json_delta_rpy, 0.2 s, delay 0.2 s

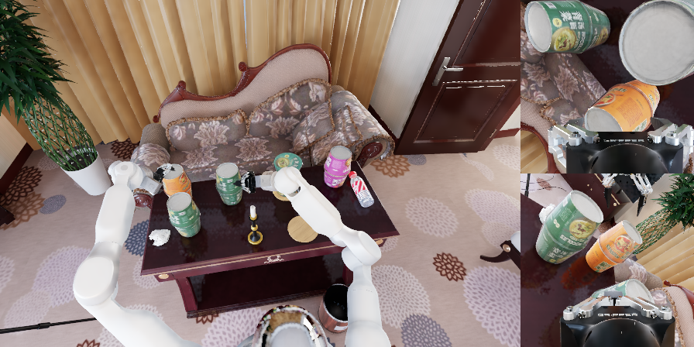R 701 125 230, 45 73 -52, 75 1 66, 0. L 746 412 237, 60 -18 -78, -57 58 -58, 102. Camera -86 43 1111, 69 -3 -72, -8 -100 -3

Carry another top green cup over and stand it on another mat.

{"right": {"position": {"x": -14.9, "y": 37.1, "z": -17.2}, "rotation": {"roll": -2.8, "pitch": -2.8, "yaw": 3.1}}, "left": {"position": {"x": -24.3, "y": 5.1, "z": -21.6}, "rotation": {"roll": -5.7, "pitch": 6.5, "yaw": 2.6}, "grip": 1.00}}
